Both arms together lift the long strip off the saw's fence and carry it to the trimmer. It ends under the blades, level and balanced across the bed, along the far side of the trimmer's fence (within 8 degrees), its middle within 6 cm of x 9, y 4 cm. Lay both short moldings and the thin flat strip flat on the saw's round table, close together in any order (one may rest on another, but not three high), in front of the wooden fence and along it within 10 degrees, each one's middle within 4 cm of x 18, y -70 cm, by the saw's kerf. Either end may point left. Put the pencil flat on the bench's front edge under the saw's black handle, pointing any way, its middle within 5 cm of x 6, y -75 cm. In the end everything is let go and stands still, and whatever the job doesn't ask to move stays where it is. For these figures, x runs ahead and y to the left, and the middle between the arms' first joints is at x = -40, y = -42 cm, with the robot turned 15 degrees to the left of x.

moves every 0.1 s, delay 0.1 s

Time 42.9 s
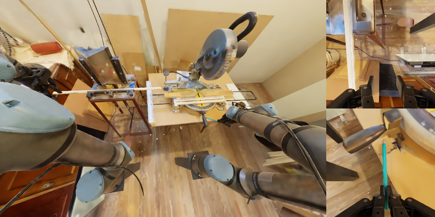C562 R624682317463592512532500595008 L338631335506600500510500401046

R459510520501488505492
R459508522501491506492
R469509518501494505492
R479511514501496503492
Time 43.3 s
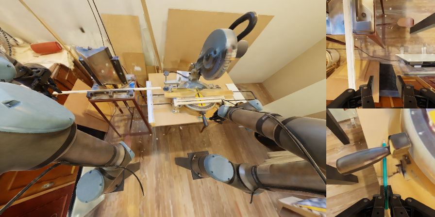C562 R610685324455589508518500598008 L338631335506600500510500401046

R492509507
R497505503
R500502499500500500514
R500501500500500500514
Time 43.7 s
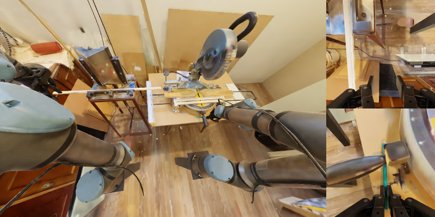C562 R606688327454588507515500599008 L338631335506600500510500401046

R500501499500500500514
R500500500500500500505
hold
hold
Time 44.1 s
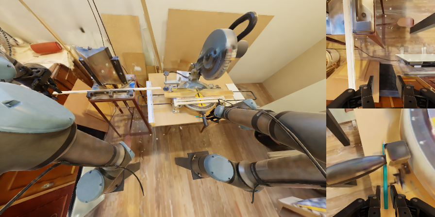C562 R606688327454588507515500599022 L338631335506600500510500401046

R507486499
R514472497
R519453493
R518447489
R511450487
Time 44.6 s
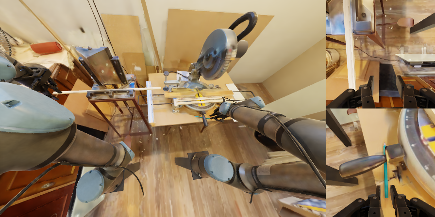C562 R611677325453588507516500599022 L338631335506600500510500401046

R505460487
R500479491
R501490497
R500499500
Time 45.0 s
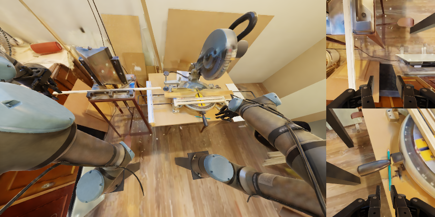C562 R612665321453588507516500599022 L338631335506600500510500401046

hold
hold
hold
hold
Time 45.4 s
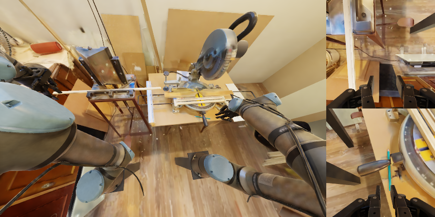C562 R612665321454588508516500599022 L338631335506600500510500401046

hold
hold
hold
hold
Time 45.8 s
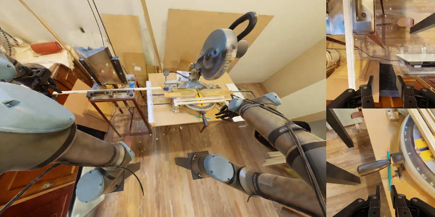C562 R612665321454588508515500599022 L338631335506600500510500401046

hold
hold
hold
hold
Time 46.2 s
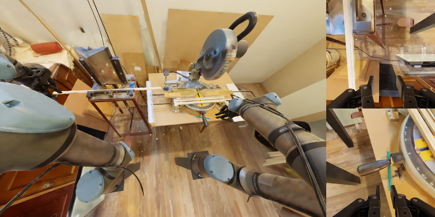C562 R612665321454588508515500599022 L338631335506600500510500401046

done
